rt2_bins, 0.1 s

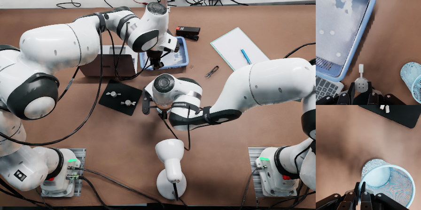R 250 12 91, 6 0 -100, 100 -2 6, 7. L 459 63 165, -4 7 -100, -87 -50 0, 27. Camera -46 29 1028, 32 2 -95, -1 -100 -2

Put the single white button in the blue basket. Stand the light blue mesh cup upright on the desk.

0 127 127 128 128 128 128 242 128 128 128 128 128 128 254
